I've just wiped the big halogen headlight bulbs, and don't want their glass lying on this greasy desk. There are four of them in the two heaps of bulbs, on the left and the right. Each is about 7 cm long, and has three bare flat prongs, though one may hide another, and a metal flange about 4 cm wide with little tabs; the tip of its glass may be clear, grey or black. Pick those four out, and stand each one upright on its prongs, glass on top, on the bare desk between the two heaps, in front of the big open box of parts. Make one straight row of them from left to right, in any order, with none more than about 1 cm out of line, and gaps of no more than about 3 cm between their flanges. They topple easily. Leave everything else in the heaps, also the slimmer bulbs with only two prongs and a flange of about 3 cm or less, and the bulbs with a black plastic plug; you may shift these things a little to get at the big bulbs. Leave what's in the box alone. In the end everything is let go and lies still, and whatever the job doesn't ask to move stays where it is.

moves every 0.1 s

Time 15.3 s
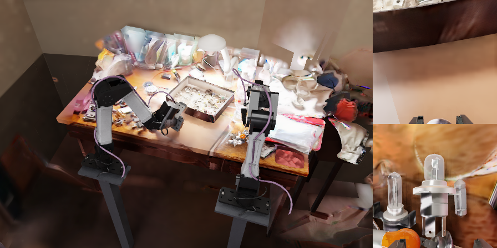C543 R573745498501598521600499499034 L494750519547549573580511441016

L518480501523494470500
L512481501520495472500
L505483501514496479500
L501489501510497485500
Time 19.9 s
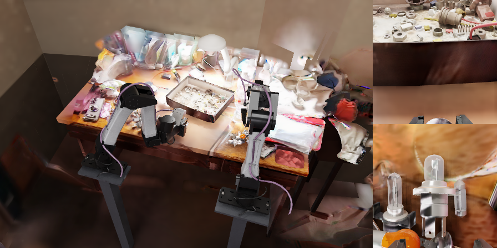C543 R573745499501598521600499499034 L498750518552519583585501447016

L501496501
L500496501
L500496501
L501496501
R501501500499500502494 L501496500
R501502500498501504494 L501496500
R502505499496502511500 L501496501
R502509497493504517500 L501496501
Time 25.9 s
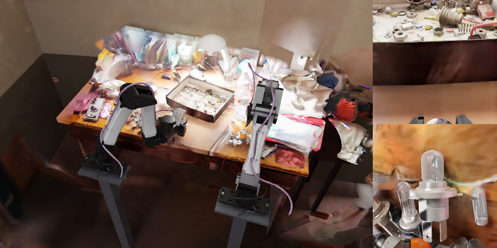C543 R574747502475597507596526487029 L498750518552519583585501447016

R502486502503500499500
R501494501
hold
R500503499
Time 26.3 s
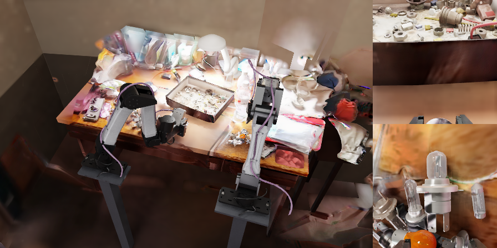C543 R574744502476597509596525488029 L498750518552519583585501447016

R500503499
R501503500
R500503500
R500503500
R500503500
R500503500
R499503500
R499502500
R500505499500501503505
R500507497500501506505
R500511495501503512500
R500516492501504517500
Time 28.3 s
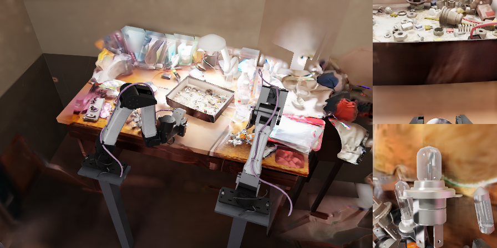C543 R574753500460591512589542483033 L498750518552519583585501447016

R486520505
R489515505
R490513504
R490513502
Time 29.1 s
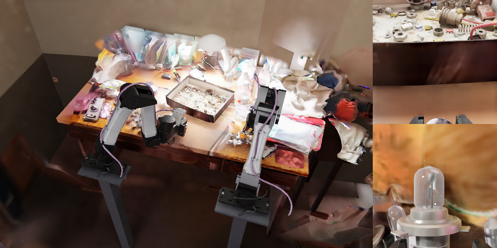C543 R572758501460591514589542484033 L498750518552519583585501447016

R490510500499500503500
R491508499499500503500
R492507499499500503500
R492506499498500503500
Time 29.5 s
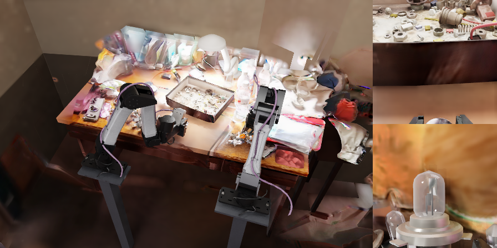C543 R571759502460590514589542484033 L498750518552519583585501447016

R492506498498500503500
R493506498
R495505498
R497502499
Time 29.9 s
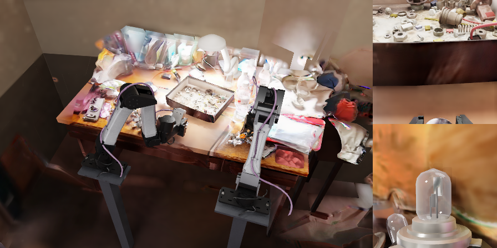C543 R569761501458590512588544483033 L498750518552519583585501447016

hold
hold
R501499500501500500494
R501499500501500500494
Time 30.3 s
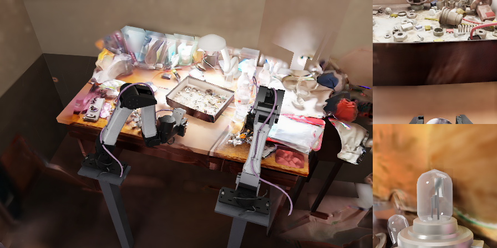C543 R569761501457590512588544483029 L498750518552519583585501447016

R500499500500500499488
R501498501500500499488
R501498501501500499488
R501498501501500499488
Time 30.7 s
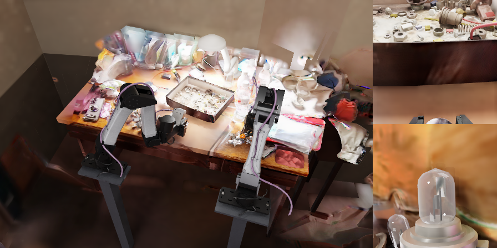C543 R569761501457589512588545483023 L498750518552519583585501447016

R501498501501500499494
R501498500500500499494
R501498500500500499494
R501498500500500499504
R501496500
R501493500
R501483500
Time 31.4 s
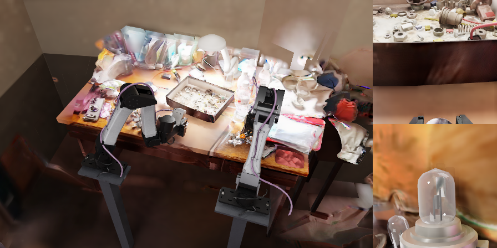C543 R569761501457589512588545483023 L498750518552519583585501447016

R501473500
R502460501
R502450503
R502454502
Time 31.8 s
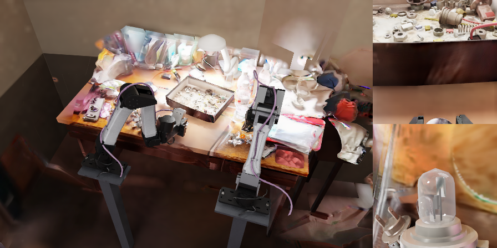C543 R569752502457590513588544484023 L498750518552519583585501447016

R500463498
R499479495
R499488495
R500491498
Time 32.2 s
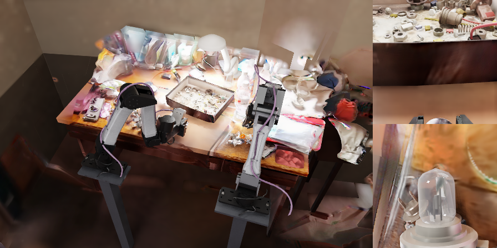C543 R569747501457590512588544483023 L498750518552519583585501447016

R501491500
R502491502
R502491502
R502492502
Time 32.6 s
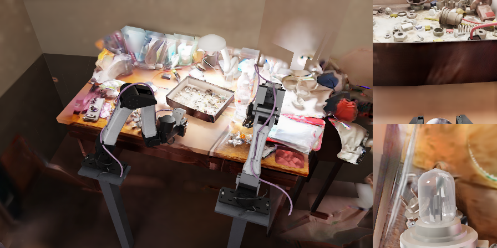C543 R569746501457590512588544483023 L498750518552519583585501447016

R501494501
R501496500
R500498501
R500500501
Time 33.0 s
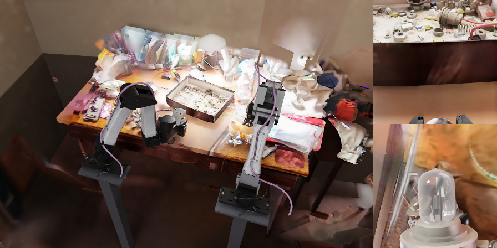C543 R569745501458590512588544483023 L498750518552519583585501447016

hold
hold
R497498500502499499500 L500500500500500500516
R494495500504499497500 L500500500500500500516
R483491500508498494500 L500500500500500500511
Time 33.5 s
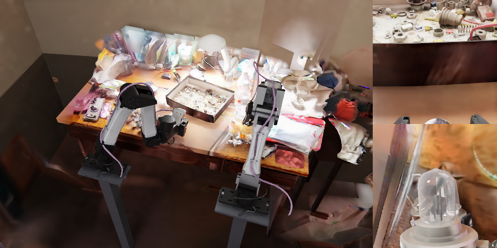C543 R568743501459590514589543485023 L498750518552519583585500447031

R474489499511497491500
R465494501514497488500 L499498498
R463499506516497487500 L497496495
R472504510514499488500 L496496494
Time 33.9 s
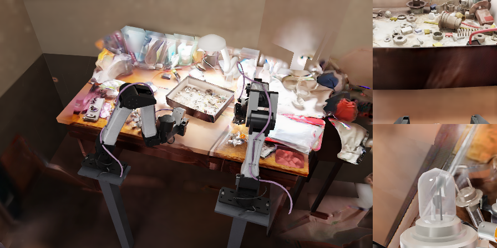C543 R555739498467592522594534497023 L498748518553517583584500447031

R475510514513501489500 L493495489
R475514517514501489500 L488496485498500503500
R472516515514501489500 L486495484498499503500
R469516516516501489500 L484497487496499506500
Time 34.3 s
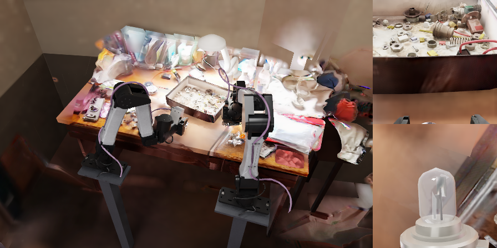C543 R543743499476592530597524504023 L497743514555516582583498445031

R470516520518502488500 L483502491493500509500
R472516520518502489500 L482507493492500511500
R473519521519502489500 L480513497488501515500
R474521521520502489500 L478521500485503519500
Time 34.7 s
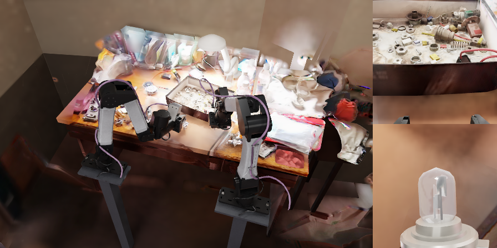C543 R531748501484590541599513511023 L494737513554521581583498445031

R480520519518503490500 L478525502485503520500
R485525518516503492500 L473529505482504522500
R490530517514504493500 L471532504479505524500
R496533513511504494500 L468528506476506525500
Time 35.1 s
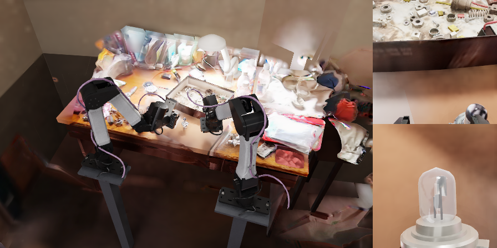C543 R524754503490585552599503514023 L486738516551540576583502444031

R500530511508504496500 L468523506476506524500
R503522511507504498500 L466525503474507525500
R504518510506504499500 L463529499473508526500
R504516507504503500500 L461529496472508526500
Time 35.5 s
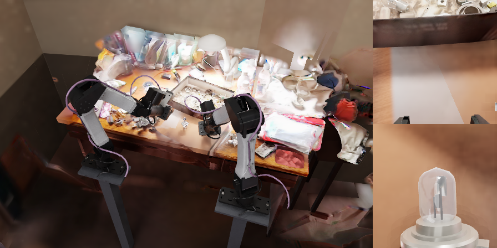C543 R523759504492582556599501513023 L477739522544561566581504442031

R504515505502502499500 L460525494472509525500
R504514503 L461522492472509524500
R504513502 L462520490472509522500
R504512502 L471521486477508518500
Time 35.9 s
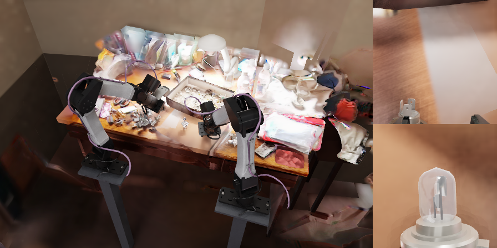C543 R523760505492582557599501512023 L467739526535579551578506438031

R504512502 L473525484477507518500
R504512502 L475525483477507517500
R504511500 L476520488479506515500
R504506500 L481516489483504511500
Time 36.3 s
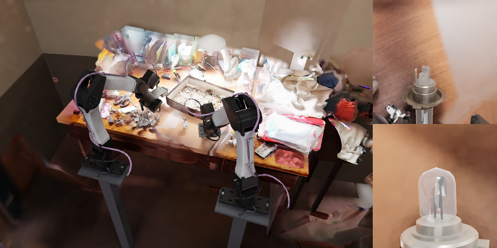C543 R524762505493582557599500512023 L462741526527588538575505434031

R503501501 L483516487484504510500
R502501501 L485516487484504510500
L484515490484504510500
L484514491484503510500
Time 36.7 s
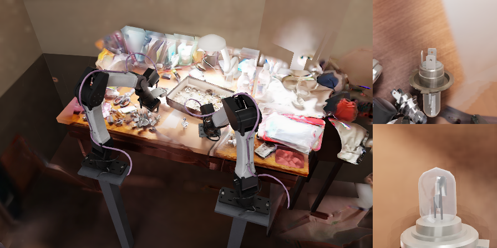C543 R524763505494581558599500511023 L459743526522594528573504432031

L484513490484503509500
L486513488485503509500
L488512487487503507500
L490511487489502506500
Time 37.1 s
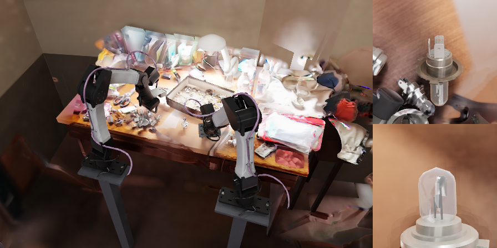C543 R524763505494581558599500511023 L457744526518596522572503430031

L492510488491501504500
L493509489492501504500
L494509490492501503500
L494509491492501503500
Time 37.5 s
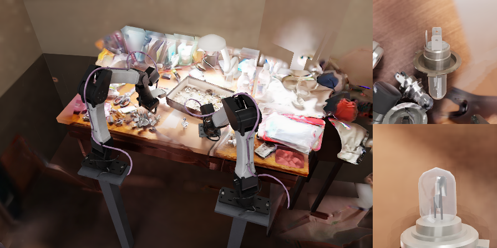C543 R524763505494581558599500511023 L456744525516597519571502430031

L495508492494500503500
L496505494496500502500
L498502496
L499501498
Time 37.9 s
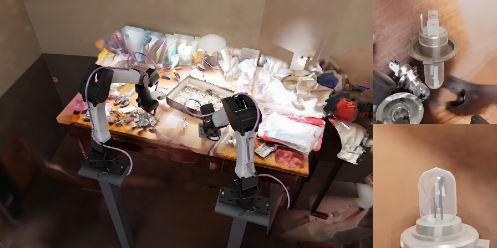C543 R524763505494581558599500511023 L455746523514598514571500429031

hold
hold
hold
R500501499500500500520
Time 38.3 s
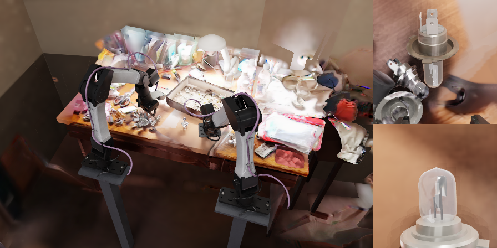C543 R524763505494581558599500511026 L455746523514598513571499429031

R500501499500500500520
R500500499500500500514
hold
hold
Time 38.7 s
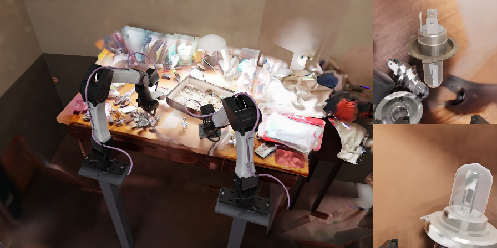C543 R524763505494582557599499511042 L455746523514598513571499429031

R499499501
R499499501
R500499501
R500495500
R500491498
R500480493
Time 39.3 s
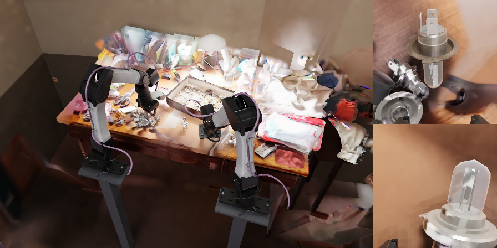C543 R524763505494582557599499511042 L455746523514598513571500429031

R501468490500501500500
R500457492497501499500
R498455494493501497500
R495460502486502493500
